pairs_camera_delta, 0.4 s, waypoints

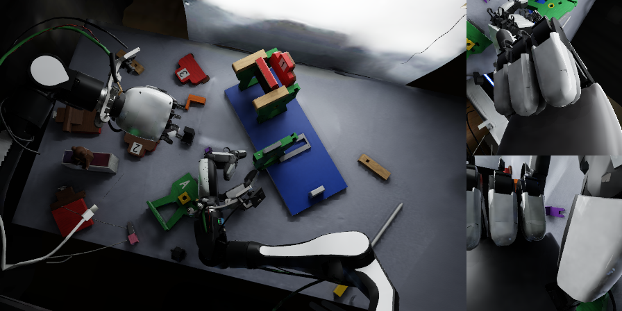R 34 22 949, 62 -20 76, 52 83 -20, 36, tips 44 104 72, 47 42 77, 26 78 11, 41 75 -2, 54 74 -18. L -173 -79 828, -16 40 90, 94 33 2, 83, tips 34 -124 78, 36 -14 82, 23 -72 15, 36 -75 1, 52 -72 -12. Camera 985, 0 -24 -97

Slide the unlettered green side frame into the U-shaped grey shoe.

R: position x=+9 y=+3 z=-1 rotation rx=-1.0 ry=-0.3 rz=+4.5 grip=-3 thumb thumb_x=+0 thumb_y=+1 thumb_z=+0 | L: position x=+0 y=+0 z=+0 rotation rx=+0.0 ry=+0.0 rz=-0.1 grip=-2 thumb thumb_x=+0 thumb_y=+0 thumb_z=+0 index index_x=+0 index_y=+0 index_z=+0
